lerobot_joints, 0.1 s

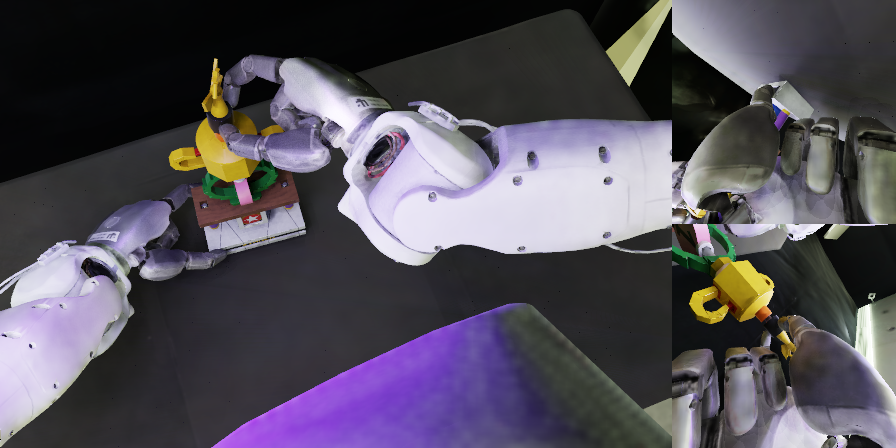R joints 91 -42 -13 107 -59 -42 -32, 525 7 280, 39 83 -40, -90 43 0, 21, tips -29 -81 198, -24 -107 195, -14 -76 99, 6 -79 90, 22 -88 79. L joints 81 -27 -40 56 -49 -17 22, 533 79 20, -6 -64 -77, 100 -10 1, 70, tips -54 58 199, -52 142 199, -18 73 100, 1 74 93, 22 80 85. Camera 187 29 789, 35 -14 -93, -37 -93 0
{"right_j1.pos": 91.4, "right_j2.pos": -42.3, "right_j3.pos": -12.9, "right_j4.pos": 106.6, "right_j5.pos": -59.4, "right_j6.pos": -41.7, "right_j7.pos": -32.2, "right_grip.pos": 22, "right_thumb_x.pos": -28.8, "right_thumb_y.pos": -81.1, "right_thumb_z.pos": 198.3, "right_index_x.pos": -23.8, "right_index_y.pos": -107.2, "right_index_z.pos": 195.4, "right_middle_x.pos": -13.6, "right_middle_y.pos": -76.4, "right_middle_z.pos": 99.5, "right_ring_x.pos": 5.9, "right_ring_y.pos": -79.0, "right_ring_z.pos": 90.2, "right_little_x.pos": 22.2, "right_little_y.pos": -87.8, "right_little_z.pos": 79.2, "left_j1.pos": 81.1, "left_j2.pos": -27.5, "left_j3.pos": -39.6, "left_j4.pos": 56.5, "left_j5.pos": -49.2, "left_j6.pos": -16.6, "left_j7.pos": 21.9, "left_grip.pos": 73, "left_thumb_x.pos": -53.9, "left_thumb_y.pos": 58.3, "left_thumb_z.pos": 198.6, "left_index_x.pos": -52.3, "left_index_y.pos": 142.0, "left_index_z.pos": 199.4, "left_middle_x.pos": -18.3, "left_middle_y.pos": 73.3, "left_middle_z.pos": 99.9, "left_ring_x.pos": 1.0, "left_ring_y.pos": 74.2, "left_ring_z.pos": 93.0, "left_little_x.pos": 21.6, "left_little_y.pos": 80.3, "left_little_z.pos": 85.3}

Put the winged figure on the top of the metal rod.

{"right_j1.pos": 91.4, "right_j2.pos": -42.3, "right_j3.pos": -12.9, "right_j4.pos": 106.6, "right_j5.pos": -59.4, "right_j6.pos": -41.8, "right_j7.pos": -32.2, "right_grip.pos": 0, "right_thumb_x.pos": -28.8, "right_thumb_y.pos": -81.0, "right_thumb_z.pos": 198.4, "right_index_x.pos": -23.8, "right_index_y.pos": -107.2, "right_index_z.pos": 195.4, "right_middle_x.pos": -13.6, "right_middle_y.pos": -76.4, "right_middle_z.pos": 99.5, "right_ring_x.pos": 5.9, "right_ring_y.pos": -79.0, "right_ring_z.pos": 90.2, "right_little_x.pos": 22.2, "right_little_y.pos": -87.8, "right_little_z.pos": 79.2, "left_j1.pos": 81.1, "left_j2.pos": -27.5, "left_j3.pos": -39.6, "left_j4.pos": 56.5, "left_j5.pos": -49.2, "left_j6.pos": -16.6, "left_j7.pos": 21.9, "left_grip.pos": 28, "left_thumb_x.pos": -54.0, "left_thumb_y.pos": 58.1, "left_thumb_z.pos": 198.6, "left_index_x.pos": -52.1, "left_index_y.pos": 141.5, "left_index_z.pos": 199.4, "left_middle_x.pos": -18.3, "left_middle_y.pos": 73.3, "left_middle_z.pos": 99.9, "left_ring_x.pos": 1.1, "left_ring_y.pos": 74.1, "left_ring_z.pos": 93.1, "left_little_x.pos": 21.6, "left_little_y.pos": 80.3, "left_little_z.pos": 85.3}
